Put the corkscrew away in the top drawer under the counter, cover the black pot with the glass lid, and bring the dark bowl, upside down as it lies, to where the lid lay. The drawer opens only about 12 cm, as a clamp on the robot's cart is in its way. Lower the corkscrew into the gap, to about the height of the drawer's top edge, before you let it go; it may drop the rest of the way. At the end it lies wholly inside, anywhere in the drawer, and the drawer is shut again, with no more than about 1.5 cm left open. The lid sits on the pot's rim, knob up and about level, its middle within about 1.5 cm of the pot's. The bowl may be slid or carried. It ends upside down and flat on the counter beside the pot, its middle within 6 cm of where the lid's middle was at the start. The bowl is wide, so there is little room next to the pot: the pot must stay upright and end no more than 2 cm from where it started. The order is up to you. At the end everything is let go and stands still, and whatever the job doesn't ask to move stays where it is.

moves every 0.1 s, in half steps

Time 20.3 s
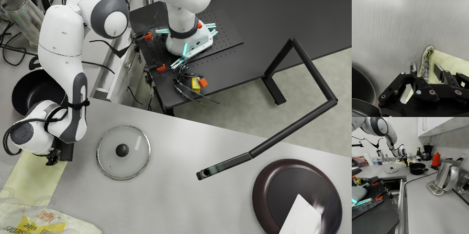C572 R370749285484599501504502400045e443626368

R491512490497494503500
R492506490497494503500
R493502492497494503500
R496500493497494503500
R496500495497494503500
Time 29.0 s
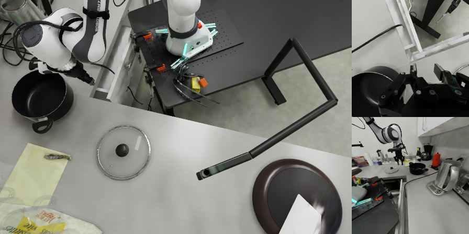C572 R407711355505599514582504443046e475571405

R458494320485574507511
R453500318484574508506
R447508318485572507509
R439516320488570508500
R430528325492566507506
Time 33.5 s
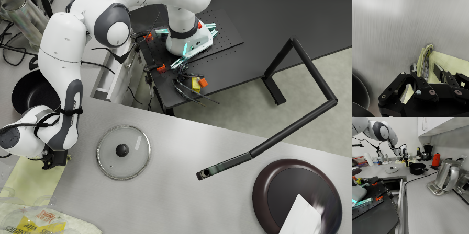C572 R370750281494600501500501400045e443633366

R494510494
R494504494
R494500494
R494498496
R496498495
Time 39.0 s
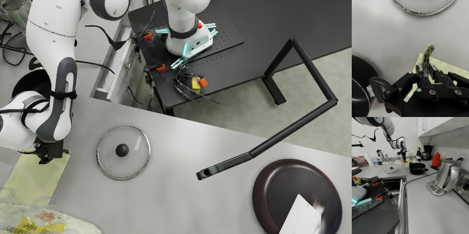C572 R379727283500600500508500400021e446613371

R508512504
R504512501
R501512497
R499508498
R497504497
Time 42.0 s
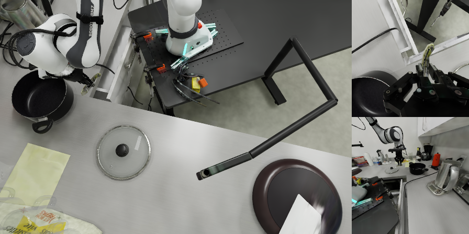C572 R409712353513598517580500440021e470574404

R536512655516442499490
R525526654518444505490
R516548644521450512490
R508562634522456516490
R499576620523462520490
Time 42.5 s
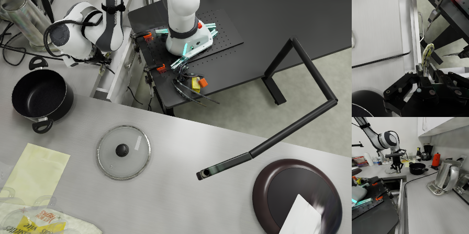C572 R419722386504594534596506471021e476571408

R492586606523470524490
R486590585521478525490
R481592569518482522490
R476586554515486520490
R469578542513488519490
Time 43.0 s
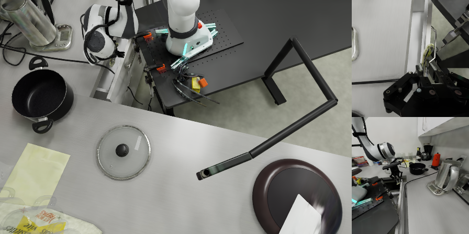C572 R422737406489588547597520487021e466575410

R467566528510490518490
R460554519510490518490
R454540509508492516490
R449530504507494515490
R449518498504494513490
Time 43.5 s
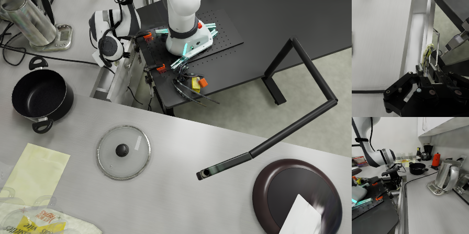C572 R425745412484585550597523491021e458580409

R448510494504496511490
R449506492504496511490
R449504492504496511490
R451504491504496511490
R451504491504496511490
R451504491504496511490
R451504491504496511490
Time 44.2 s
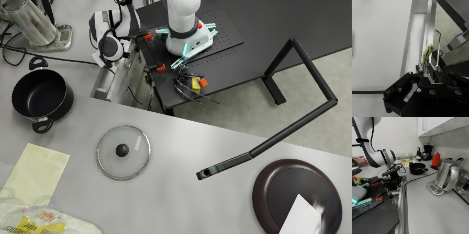C572 R424745412483585550597525491021e457581409

R451504493504496511490
R460506492502496508490
R475508494
R484506497
R487504498
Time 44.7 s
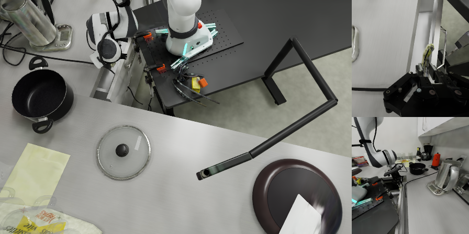C572 R420746411480584550596527493021e455582408

R487502498
R487502498
R487500498
R489502499
R492502501
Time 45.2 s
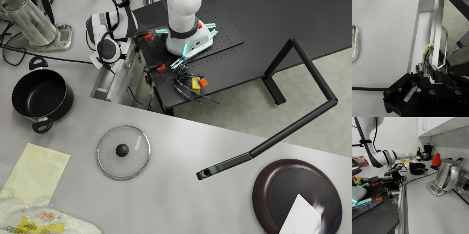C572 R419746411479584550596528493021e455582408

R492502501
R492502501
R493500498
R493500498
R493500498
R493500498
R493500498
R494500500
R496502499
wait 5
R498514507
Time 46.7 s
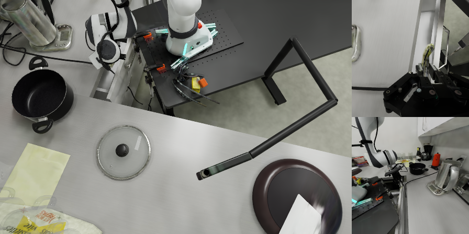C572 R418746411479584551596528494021e454583407

R498528513
R498542520
R498550520
R497552518
R497540509
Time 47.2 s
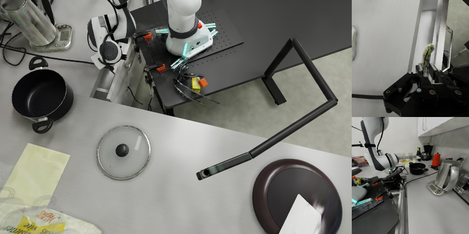C572 R417752414478583551596529494021e449587407

R498534507
R497526505
R498524507
R500522506
R501522508
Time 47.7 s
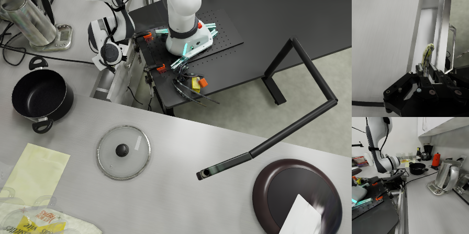C572 R417757416478583551596529494021e445591407

R502520506
R502520508
R501516504497502499514
R503510503497502499509
R503506501497502499509
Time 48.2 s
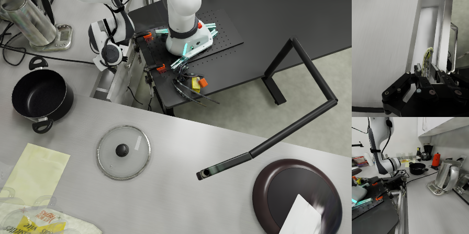C572 R417760417478583551595529494028e443593407

R503502501
R504502501
R504502501
R504502501
R504502501
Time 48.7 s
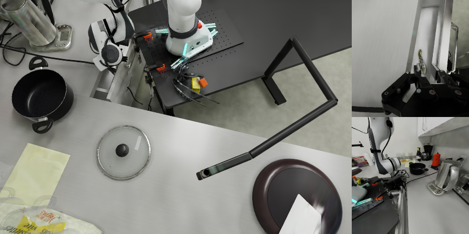C572 R416760417478583551595529494029e443593407

R504502501
R504502501
R504502501
R506502498
R505502496
R504502494
R504500492
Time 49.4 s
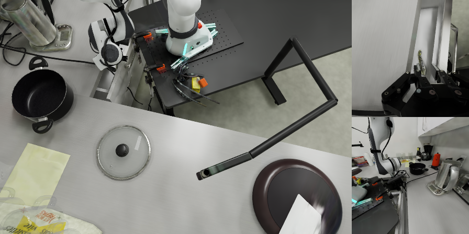C572 R416760418478583551595529493029e443593407

R504500492
R504500492
R503500495
R503500495
R503500495
R503500495
R503500497
hold
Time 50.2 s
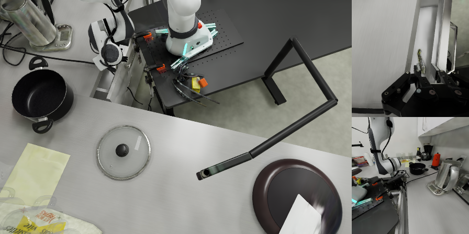C572 R417760417479584551596529493029e443593407

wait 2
R508482493502510499493
R515464489501522497493
R542458480503528491483
R564452477504526486489
R568454484506518485491
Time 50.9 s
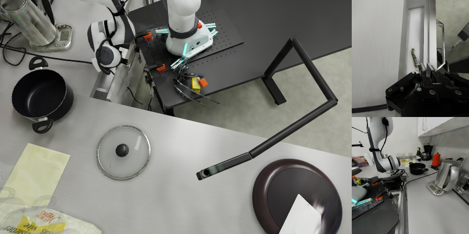C572 R422758412489585552595524480010e444592407

R584466492507512483492
R592476497508506480492
R598486497508502479495
R587512507508500480500
R573536516508500485500
